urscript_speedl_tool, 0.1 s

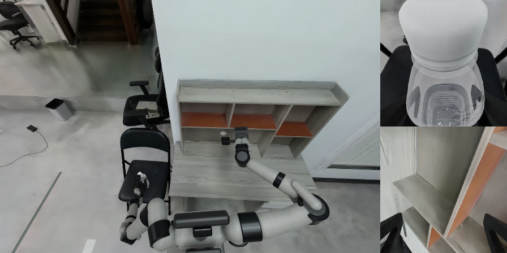R 297 768 588, 31 64 70, -12 -71 70, 89. L -406 1283 561, -2 44 90, 100 0 2, 58. Camera 1135, -1 75 66, 100 1 0

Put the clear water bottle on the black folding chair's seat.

speedl(in_tool([0.000, 0.000, 0.000, 0.00, 0.00, 0.00]), a=5) # right
rq_move(2) # right
speedl(in_tool([0.010, 0.007, 0.003, 0.00, 0.00, 0.00]), a=5) # left
rq_move(107) # left
